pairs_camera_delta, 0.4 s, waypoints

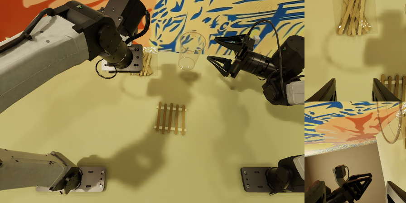R 190 -156 522, -89 -41 22, -8 59 80, 64. L -65 -106 514, 12 3 99, 99 3 -13, 39. Camera 587, 1 -43 -90

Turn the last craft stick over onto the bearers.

done
